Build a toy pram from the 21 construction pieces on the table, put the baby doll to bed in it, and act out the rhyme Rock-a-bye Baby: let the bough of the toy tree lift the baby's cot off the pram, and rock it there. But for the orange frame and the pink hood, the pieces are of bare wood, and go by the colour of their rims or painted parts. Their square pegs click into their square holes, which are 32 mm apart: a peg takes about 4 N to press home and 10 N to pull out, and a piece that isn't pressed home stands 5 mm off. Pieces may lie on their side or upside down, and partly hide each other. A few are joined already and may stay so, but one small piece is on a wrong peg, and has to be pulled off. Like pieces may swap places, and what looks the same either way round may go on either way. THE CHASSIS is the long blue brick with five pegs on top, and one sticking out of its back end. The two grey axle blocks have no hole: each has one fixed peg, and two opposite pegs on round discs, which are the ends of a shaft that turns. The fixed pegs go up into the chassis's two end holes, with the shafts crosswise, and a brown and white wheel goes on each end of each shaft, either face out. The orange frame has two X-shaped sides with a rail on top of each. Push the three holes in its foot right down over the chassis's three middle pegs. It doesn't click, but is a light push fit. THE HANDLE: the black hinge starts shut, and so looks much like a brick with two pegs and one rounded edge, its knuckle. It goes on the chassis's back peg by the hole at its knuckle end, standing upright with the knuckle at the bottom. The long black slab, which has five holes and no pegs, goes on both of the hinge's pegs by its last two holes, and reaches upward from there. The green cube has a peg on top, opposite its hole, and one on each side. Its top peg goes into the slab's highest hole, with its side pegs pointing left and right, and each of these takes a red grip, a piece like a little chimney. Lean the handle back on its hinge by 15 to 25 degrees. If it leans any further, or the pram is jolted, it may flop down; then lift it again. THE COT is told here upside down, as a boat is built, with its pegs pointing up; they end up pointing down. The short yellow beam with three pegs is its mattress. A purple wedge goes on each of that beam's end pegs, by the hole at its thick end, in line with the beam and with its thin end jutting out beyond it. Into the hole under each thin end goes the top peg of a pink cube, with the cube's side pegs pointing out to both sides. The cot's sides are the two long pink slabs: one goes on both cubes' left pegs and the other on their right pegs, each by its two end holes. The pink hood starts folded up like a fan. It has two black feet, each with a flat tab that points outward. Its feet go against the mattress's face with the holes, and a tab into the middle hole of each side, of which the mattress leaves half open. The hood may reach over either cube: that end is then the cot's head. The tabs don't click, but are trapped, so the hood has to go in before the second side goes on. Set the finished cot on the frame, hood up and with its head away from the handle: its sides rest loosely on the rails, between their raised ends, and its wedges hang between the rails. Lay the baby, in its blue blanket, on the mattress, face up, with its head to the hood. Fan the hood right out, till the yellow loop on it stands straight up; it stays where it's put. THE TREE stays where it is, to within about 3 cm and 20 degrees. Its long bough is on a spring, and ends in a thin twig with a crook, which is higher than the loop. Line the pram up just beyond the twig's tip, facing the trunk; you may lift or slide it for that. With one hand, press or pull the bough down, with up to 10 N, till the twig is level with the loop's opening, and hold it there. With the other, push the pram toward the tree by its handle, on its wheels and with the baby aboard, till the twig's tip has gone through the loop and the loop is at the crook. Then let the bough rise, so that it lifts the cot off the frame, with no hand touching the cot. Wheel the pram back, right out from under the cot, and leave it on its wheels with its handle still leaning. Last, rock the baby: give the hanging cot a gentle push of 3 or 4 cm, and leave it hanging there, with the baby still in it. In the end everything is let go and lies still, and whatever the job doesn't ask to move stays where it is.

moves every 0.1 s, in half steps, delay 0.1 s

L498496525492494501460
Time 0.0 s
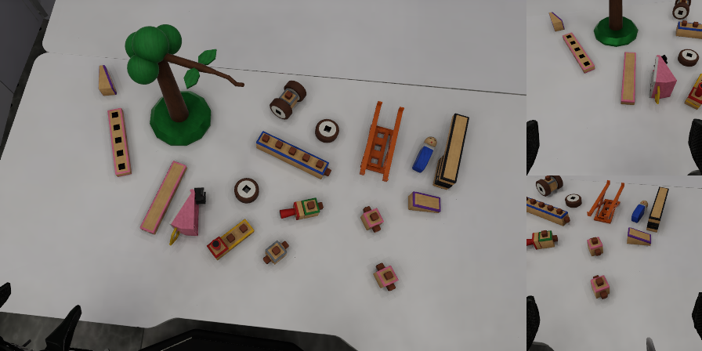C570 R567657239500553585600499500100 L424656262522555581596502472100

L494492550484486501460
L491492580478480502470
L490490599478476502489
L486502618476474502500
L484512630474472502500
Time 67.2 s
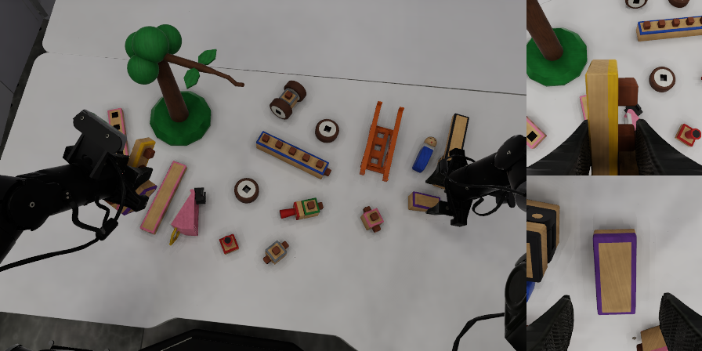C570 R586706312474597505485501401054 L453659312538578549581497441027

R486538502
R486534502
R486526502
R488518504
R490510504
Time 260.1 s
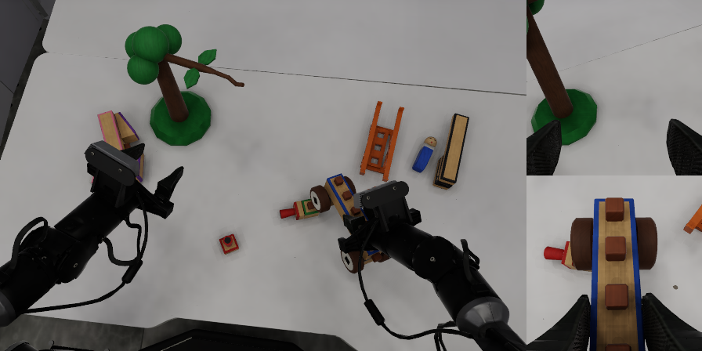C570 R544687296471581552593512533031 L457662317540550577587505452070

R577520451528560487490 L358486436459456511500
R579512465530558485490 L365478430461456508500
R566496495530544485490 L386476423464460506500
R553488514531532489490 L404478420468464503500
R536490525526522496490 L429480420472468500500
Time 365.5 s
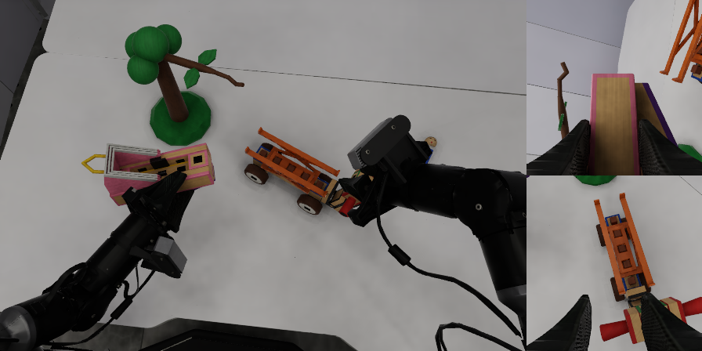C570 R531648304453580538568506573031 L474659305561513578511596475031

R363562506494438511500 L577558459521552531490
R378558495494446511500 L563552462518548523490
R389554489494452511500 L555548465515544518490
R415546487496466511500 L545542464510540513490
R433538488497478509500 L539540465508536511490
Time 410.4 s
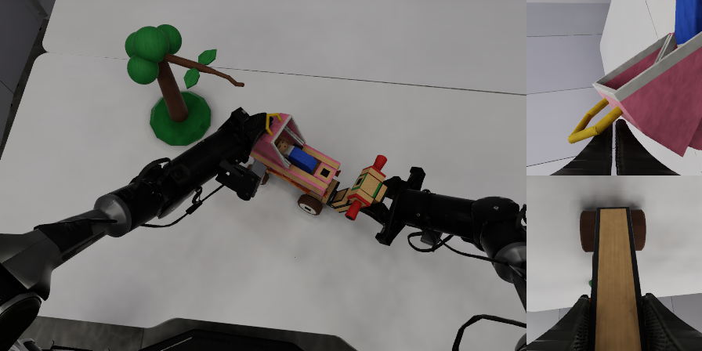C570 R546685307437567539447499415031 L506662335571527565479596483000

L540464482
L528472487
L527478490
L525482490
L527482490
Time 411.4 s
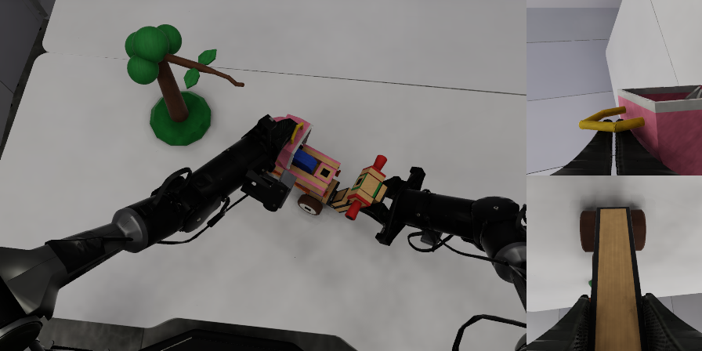C570 R546685307437567539447499415031 L515656329570526566480596484000

L517492495
L514496498
L510498498
L508500501
L508500501
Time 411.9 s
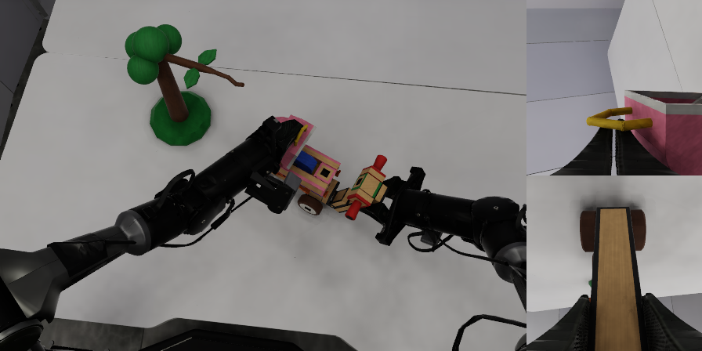C570 R546685307437567539447499415031 L516655328570526566480597484000

L508500501
L508500501
L506500501
L504502501
L504502499
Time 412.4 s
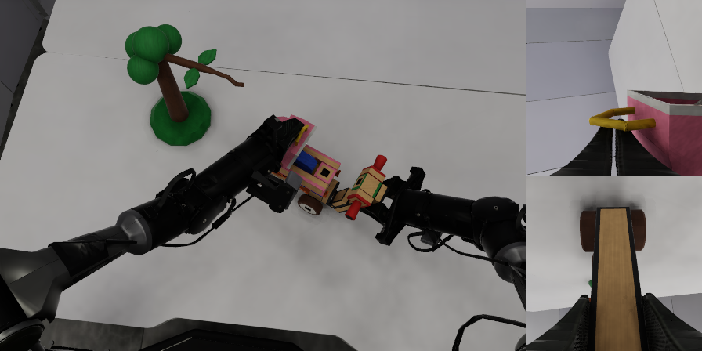C570 R546685307437567539447499415031 L517655328570525566480597484000

L504502499
hold
hold
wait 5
L476498500500498500500
L451494500
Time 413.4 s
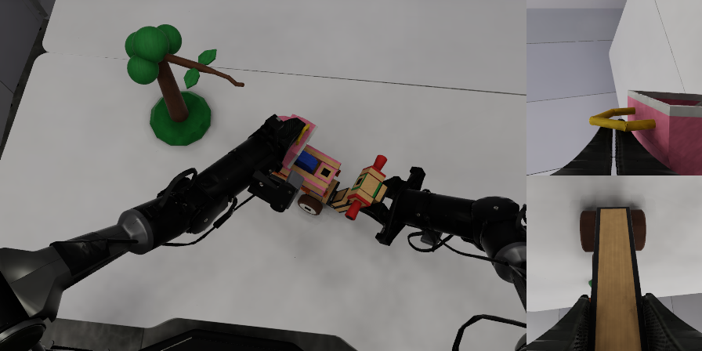C570 R546685307437567539447499415031 L517654328570525566480597484000

L440466518500494500500
L437432538502490498500
R487500506 L433394563500484498500
R474500514 L428370580500478498500
R461500524 L404392584489474508500
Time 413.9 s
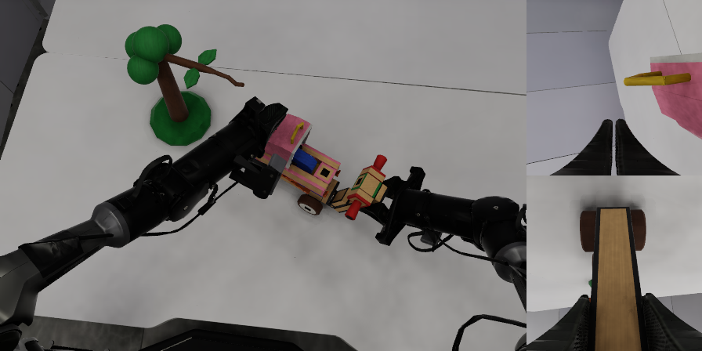C570 R546685307437567539447499415031 L509646334567527569480596482000

R452500530 L383426578478470516500
R448500533 L376482560469470521500
R448500533 L380518546465472524500
R454500530500504502490 L417534536475480518500
R460498527 L454536530483488509500
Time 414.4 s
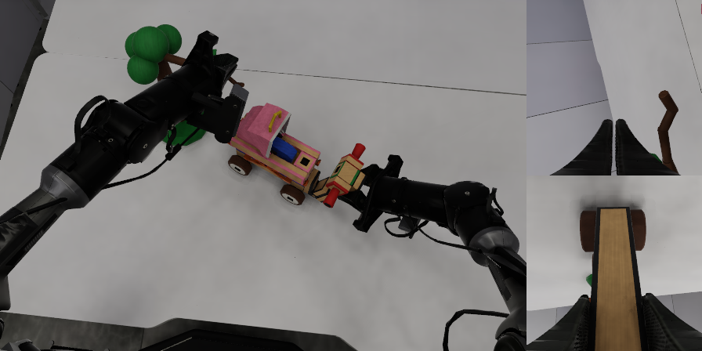C570 R537685313436567539447499415031 L489638348550545574473589464000

R475500518 L479524522492492503500
R487500510 L486514514
R495500505 L485502510
R499500504 L485494508
L485494508
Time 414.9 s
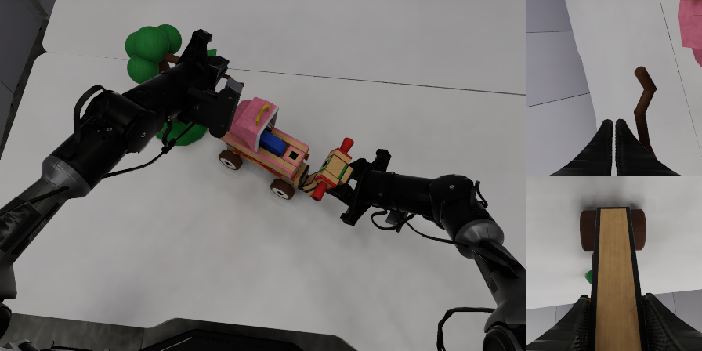C570 R533685315436566539447499415031 L487642350547551572471586458000

L485496508
L489496506
L493496505
L494496503
L498496500
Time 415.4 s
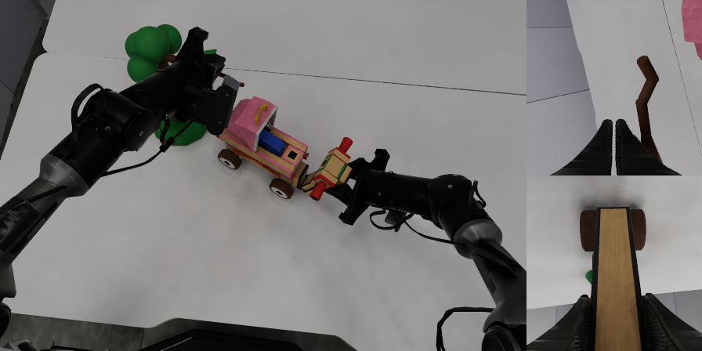C570 R532685316436566539447499415031 L485642351545551573472586457000

hold
hold
hold
hold
hold
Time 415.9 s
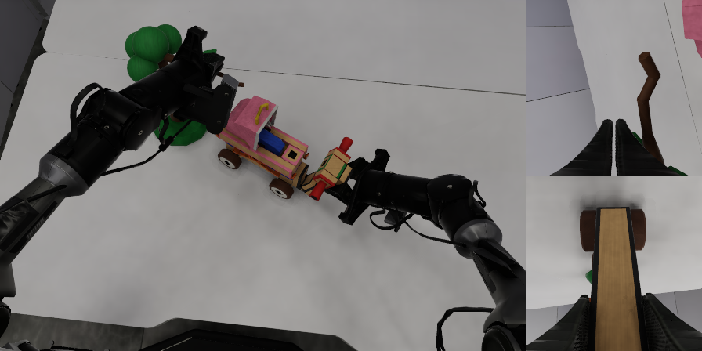C570 R532685316436566539446498416031 L485642351545551573472586457000

L506506499
L510512498
L514520496
L514528496
L515540494
L515548494
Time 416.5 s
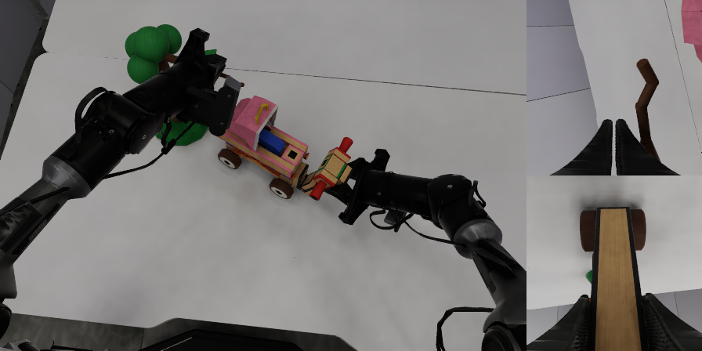C570 R532685316436566539446498416031 L486643350545550574473586458000

L514554496
L512556496
L509564494
L509570492492502503500
L509574491491502506500
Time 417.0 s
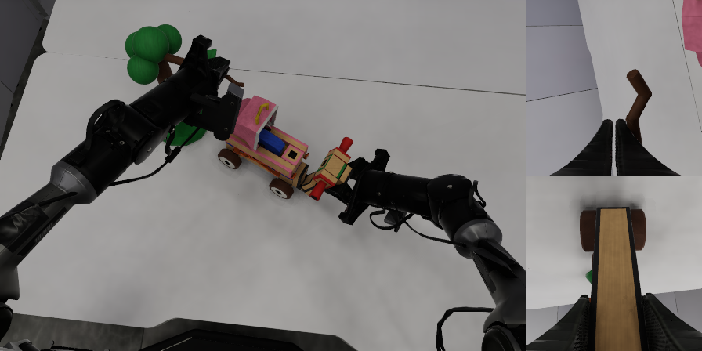C570 R532685316436566539446498416031 L487644351546545576476589462000

L506578489489502508500
L506582489487502510500
L506586487485502510500
L504590487485502510500
L504588487485502510500
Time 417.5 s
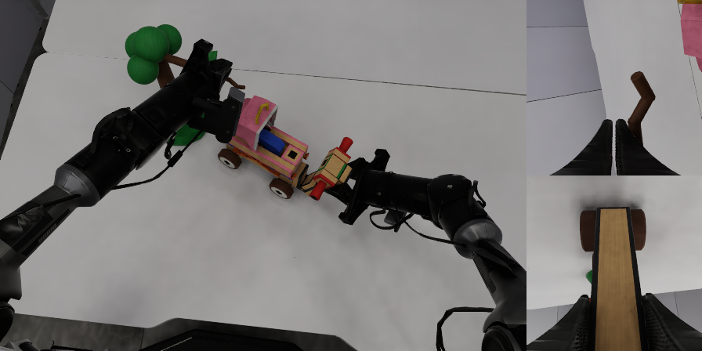C570 R532685316436566539446498416031 L488646351548542577478591464000

L502584488486502512500
L500578488484502513500
L500576490486500512500
L500574490486500512500
L500572488483500511500
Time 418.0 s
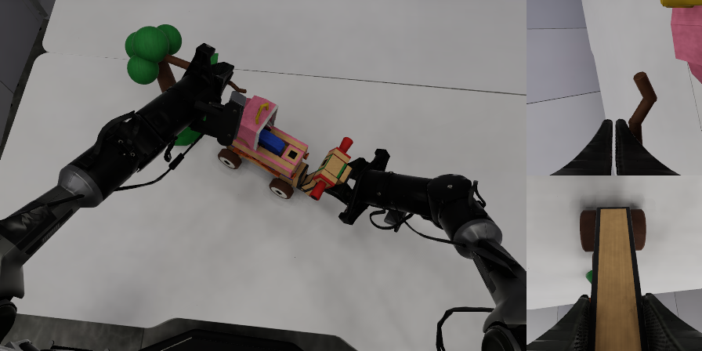C570 R532685316436566539446498416031 L489648351548543577477590464000

L498564490487500510500
L496556490487500510500
L497546492491500508500
L497538492491500508500
L497536492491500506500
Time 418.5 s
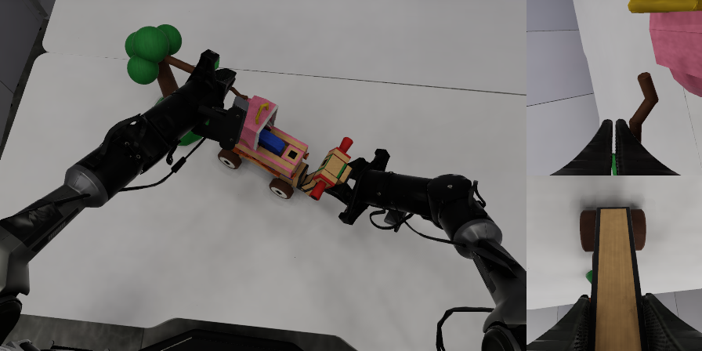C570 R532685316436566539446498416031 L489652351548545576475589463000

L497536492491500506500
L497536492491498506500
L497534492490498504500
L495534493490498504500
L495534493490498504500
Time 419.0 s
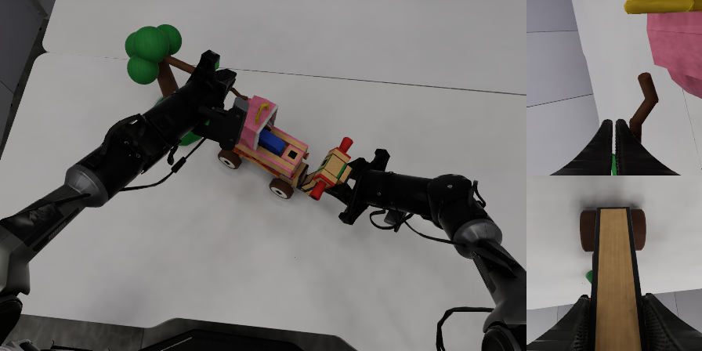C570 R532685316436566539446498416031 L489652350548545575474589463000

L495540493493498505500
L495546493490498504500
L495546493490498504500
L495548493491498506500
L495544495490498504500
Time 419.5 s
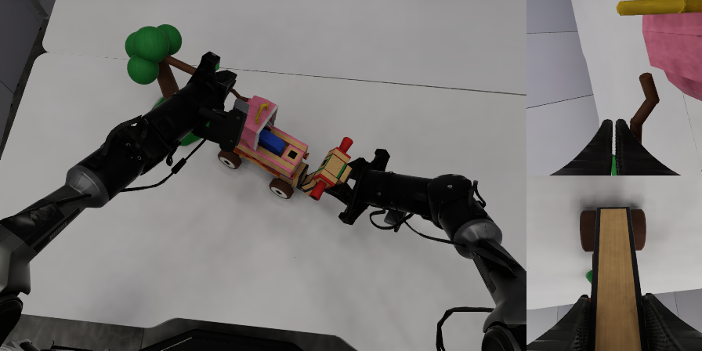C570 R532685316436566539446498416031 L489653350548545575474589463000

L495542495490498504500
L493540495491498506500
L493538495491496506500
L493538495491496506500
L493536495492498503500
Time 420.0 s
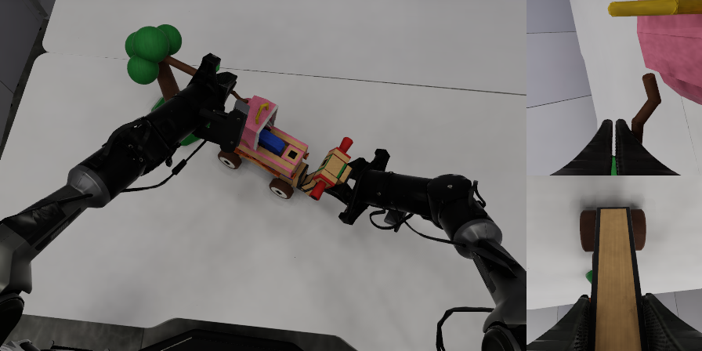C570 R532685316436566539446498416031 L489654350548545575475589462000

L495536495492498503500
L495534495493498505500
L493536495490496504500
L493536495490496504500
L495534495492498503500
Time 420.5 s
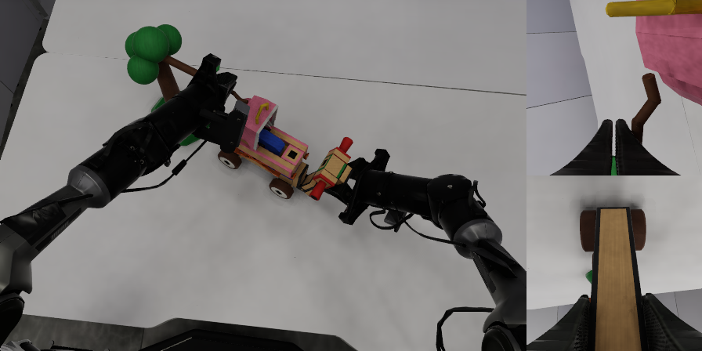C570 R532685316436566539446498416031 L490654350548545575474589463000

L495534495492498503500
R494500503 L495534495493498505500
R491500506 L493536495491498506500
R485500510 L493534495491498506500
R482500513 L495534495492498503500
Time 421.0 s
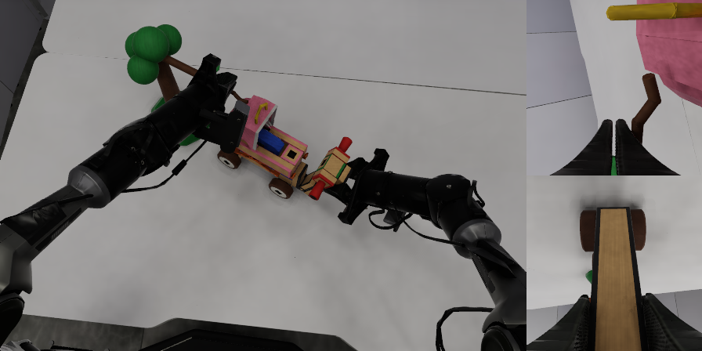C570 R532685316436566539446499416031 L490654350548545575474589463000

R478500516 L495534495490498504500
R479500518 L495534495490498504500
R479500518 L495534495492498503500
R479500518 L495532495492498503500
R486500512 L495532495492498503500
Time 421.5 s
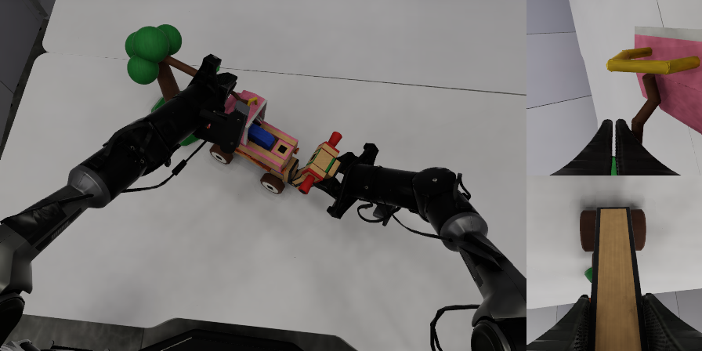C570 R527685319436566540446499416031 L490654350548546575474589463000

R488500512 L493534495490496504500
R487500510 L493534495490496504500
R487500510 L493534495492498503500
R487500510 L495532495492498503500
R487500510 L495534495492498503500
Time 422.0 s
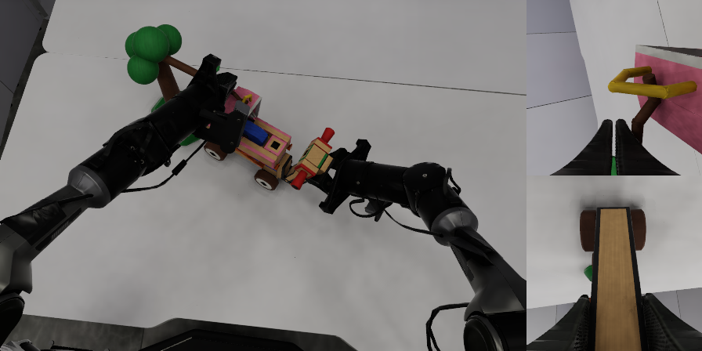C570 R524685320436566540446499416031 L490654350548545575474589463000

R491500509 L493534495490496504500
R495500507 L493534495490496504500
R497500505 L491536495490496504500
L491534495490496504500
L491534495491496506500
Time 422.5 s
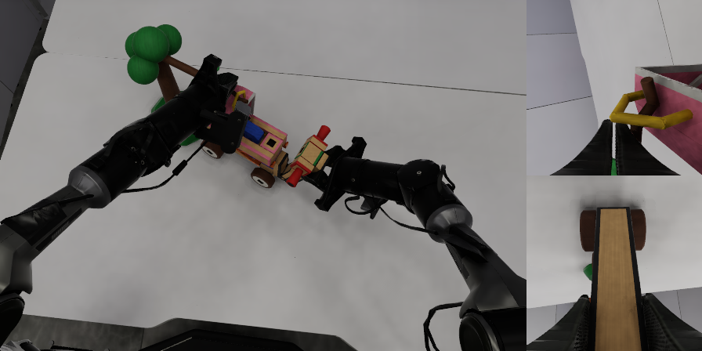C570 R522685322436566540446499416031 L490654350549545575474589463000

L491534495491498506500
L491534495491498506500
L491534495491496506500
L491534495490496504500
L491534495490496504500
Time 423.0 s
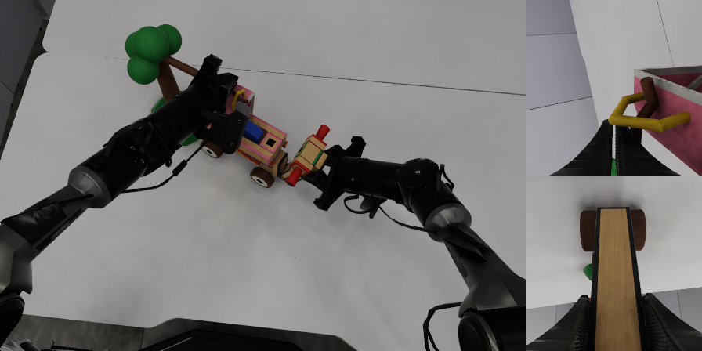C570 R522685322436566539446499416031 L490654350549545575474589463000

L491534495490496504500
L488524498490496504500
L484514501490494504500
L484504501490496504500
L482494501490496504500
L482488503492496503500
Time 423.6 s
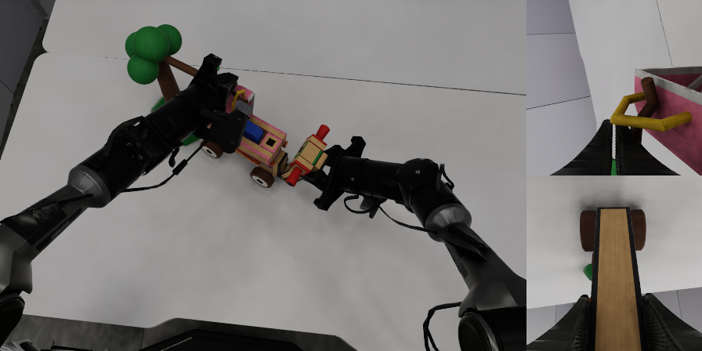C570 R522685322436566539446498416031 L490654350548546574474589462000

L482482501494496503500
L482476501494496503500
L482472503
L480470503
L480468503
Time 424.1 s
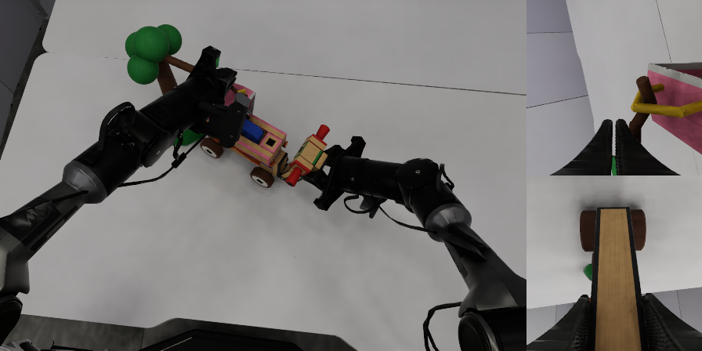C570 R522685322436566539446498416031 L489651350547549573473587459000

L480462503
L480452503
L481442505
L483432507506498497500
L487438506507498495500
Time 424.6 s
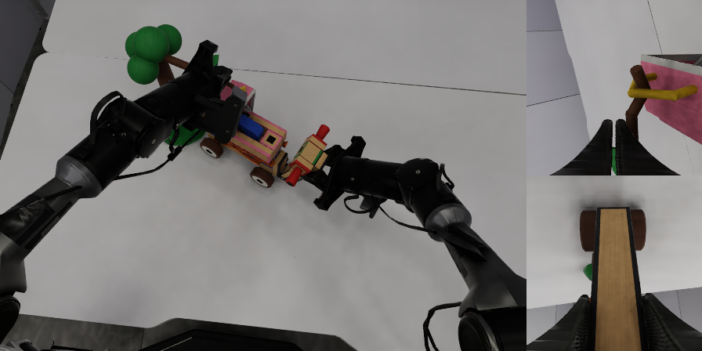C570 R522685322436566539446498416031 L488649350545554571470584455000

L489444506509498494500
L491452506509498494500
L493456505507498495500
L493458505507498495500
L493460505507498495500
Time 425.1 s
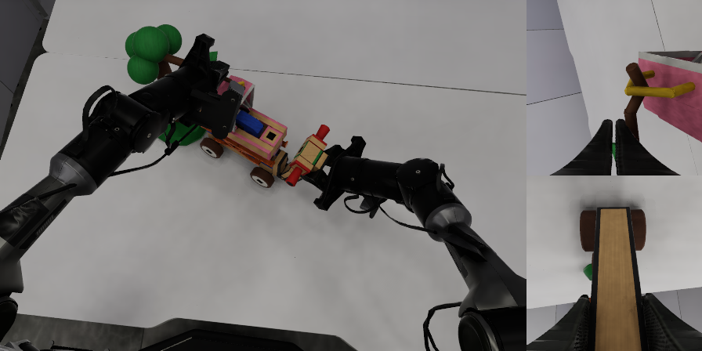C570 R522685322436566539446498416031 L487646350545554571470584455000

L494466503507498495500
L496474503506500497500
L498480502
L500486502
L502490500
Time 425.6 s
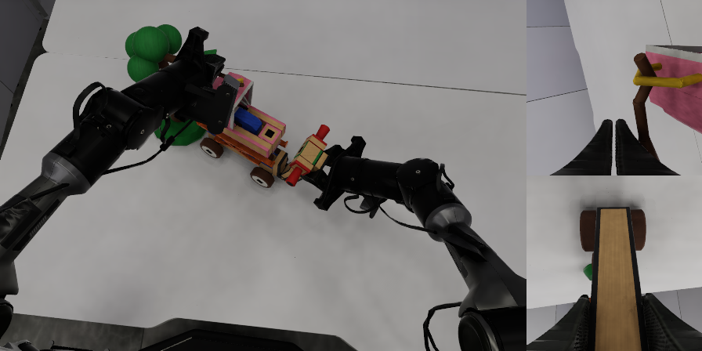C570 R522685322436566539446498416031 L485643351545552573472586457000

L502494500
hold
hold
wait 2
R515502492 L492484485
R532502485 L483468470
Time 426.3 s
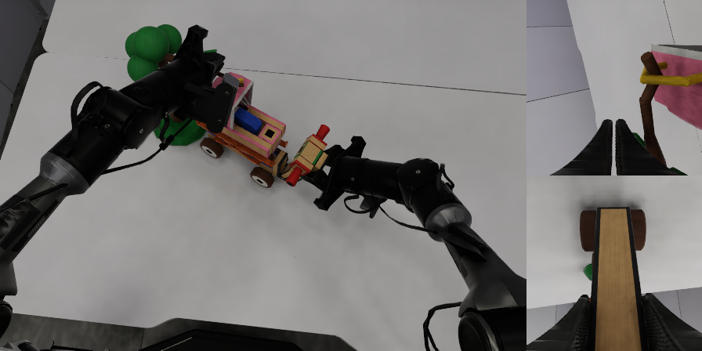C570 R522685322436566539446498416031 L485642351545551573472586457000

R547502474 L480464451498498490500
R555504467 L482474438495496483500
R561504462 L483500420490488461530
R564504459 L485512409489484441530
R570504456 L483524406484480428521
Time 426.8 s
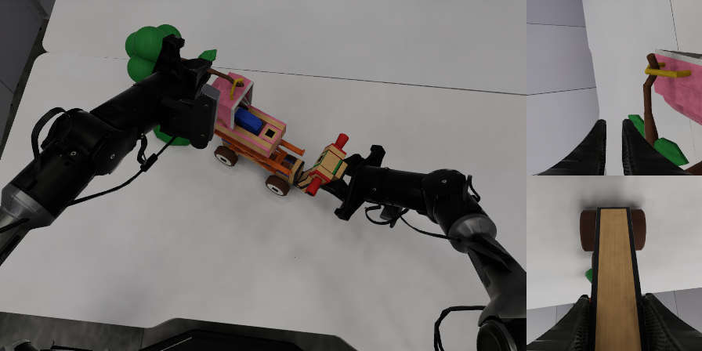C570 R532685317436566539447498415031 L481634340549545575486589456017

R574504454 L479528406485480421500
R575504451 L479538416481480420500
R575504450 L478546427479480418500
R575504450 L488560451473480419500
R575504448 L495568470471482422500
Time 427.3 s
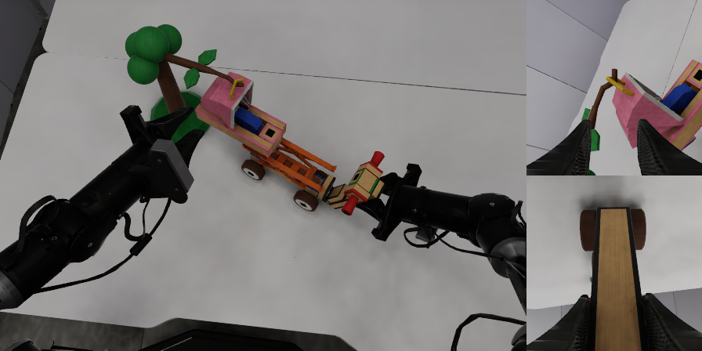C570 R546685308435565540446497416031 L477641322557526578537577448029

R571502450501500496490 L510580498466480424500
R567504453 L519596519462482429500
R562504456 L525610530462482437500
R558502458 L525614532465484443500
R551502463 L523610527470486450500
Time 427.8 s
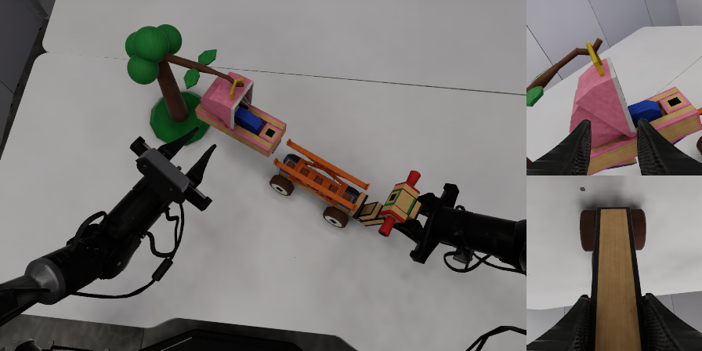C570 R561685299436565540446498416031 L480656324556515582574536443029

R543502467 L516604524473488458500
R527502477 L510594515476490465500
R512502486 L508586509479490469500
R503502493 L505558503487494480500
R499502496 L502532500492496489500
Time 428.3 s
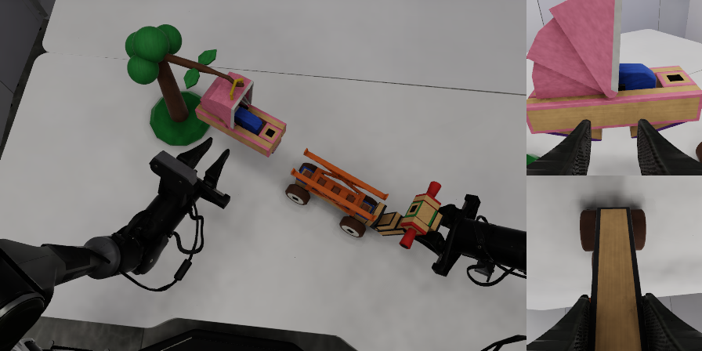C570 R568685295436566540446498416031 L483674328553515584584505446029

R499502496 L500514498
R497502496 L500512498
R497502496 L500512498
R497502496 L500512498
L500510498
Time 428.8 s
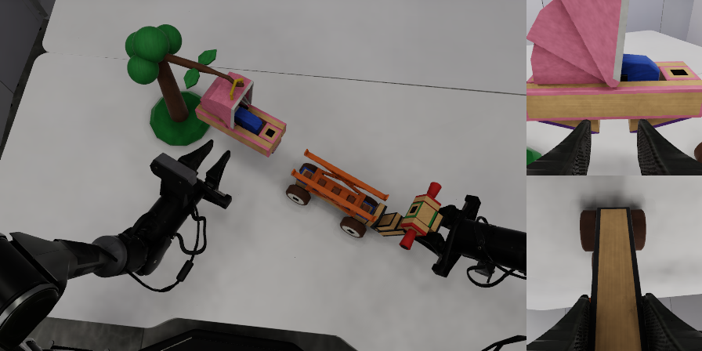C570 R568685294436566540446499416031 L483676328552514584585501447029

L500508498
L500506498
L500504498
hold
hold
